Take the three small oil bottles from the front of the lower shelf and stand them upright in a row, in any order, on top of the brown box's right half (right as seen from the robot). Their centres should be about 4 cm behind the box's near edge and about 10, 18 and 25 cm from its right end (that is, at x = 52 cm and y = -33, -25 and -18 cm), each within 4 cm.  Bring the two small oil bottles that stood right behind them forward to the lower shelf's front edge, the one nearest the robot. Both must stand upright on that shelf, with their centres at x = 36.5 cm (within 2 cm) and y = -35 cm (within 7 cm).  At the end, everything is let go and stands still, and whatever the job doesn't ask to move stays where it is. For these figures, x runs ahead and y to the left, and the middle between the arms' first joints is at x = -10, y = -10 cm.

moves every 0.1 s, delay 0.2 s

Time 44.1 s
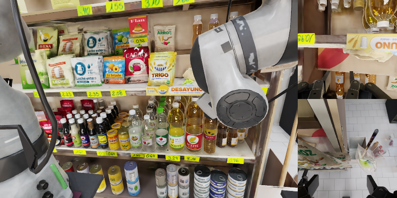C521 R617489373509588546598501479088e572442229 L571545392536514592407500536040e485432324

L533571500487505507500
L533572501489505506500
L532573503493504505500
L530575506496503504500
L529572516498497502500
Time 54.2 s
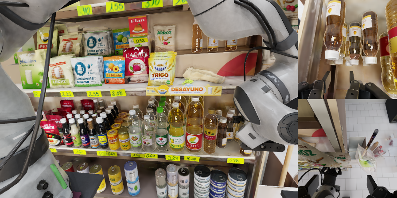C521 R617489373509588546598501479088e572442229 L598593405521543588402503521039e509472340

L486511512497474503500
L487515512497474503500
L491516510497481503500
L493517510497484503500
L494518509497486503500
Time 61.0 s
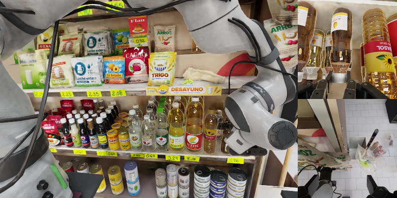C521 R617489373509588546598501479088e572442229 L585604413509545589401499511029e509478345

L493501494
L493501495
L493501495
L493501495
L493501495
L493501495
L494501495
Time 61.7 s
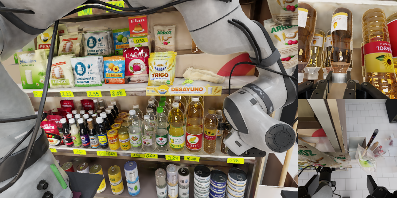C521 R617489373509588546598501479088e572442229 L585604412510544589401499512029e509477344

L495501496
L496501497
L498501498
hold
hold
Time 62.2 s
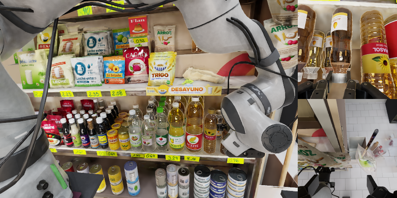C521 R617489373509588546598501479088e572442229 L584604411511545589401500513029e509476344

hold
hold
L501500501499500500520
L501500501499500500520
L501500501500500500520
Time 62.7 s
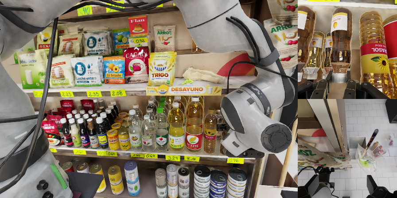C521 R617489373509588546598501479088e572442229 L584604411512545589401500513029e509475344

L501498502500500500514
L501493499501500499505
L501489496
L500481488
L499475480
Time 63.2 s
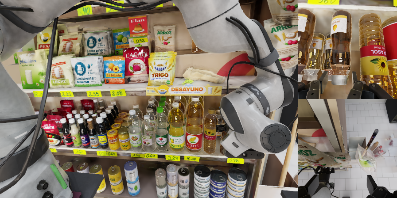C521 R617489373509588546598501479088e572442229 L583605410512546588401500513049e509475344

L498470471501505500500
L495467466501509500500
L494467466502514500500
L493469468501517499500
L493474473501516499500
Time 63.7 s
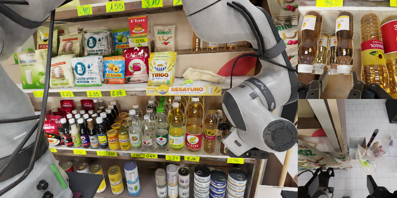C521 R617489373509588546598501479088e572442229 L584599403517546587402500519049e507468341

L493477478501514499500
L495482487501509499500
L498487492501505499500
L501490497501503499500
L503492499
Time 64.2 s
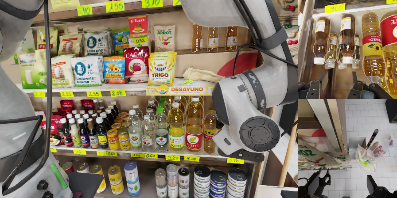C521 R617489373509588546598501479088e572442229 L581593394531546583406500535049e504458338

L504494499
L505494500
L504495499
L503496499
L502498500
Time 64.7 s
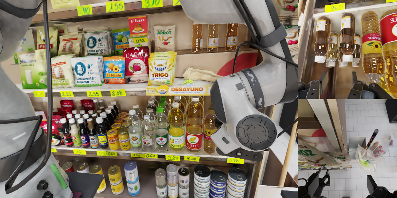C521 R617489373509588546598501479088e572442229 L581591394532546583407500536049e503456338

L500499500
hold
hold
hold
hold
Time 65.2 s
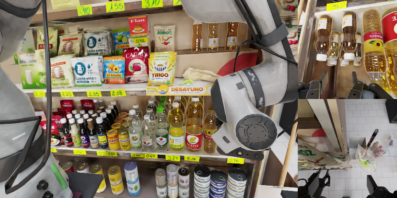C521 R617489373509588546598501479088e572442229 L582590393533545583407500537049e503456337

hold
hold
hold
hold
hold
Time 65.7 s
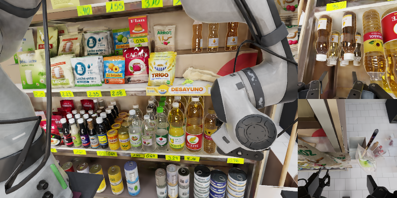C521 R617489373509588546598501479088e572442229 L582591393533545583407500537049e503456337

hold
hold
hold
hold
hold
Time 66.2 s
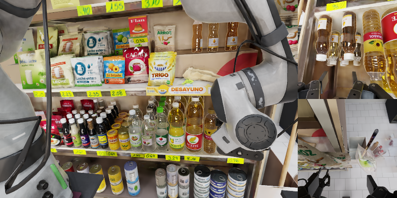C521 R617489373509588546598501479088e572442229 L582591393533545583407500537049e503456337

done
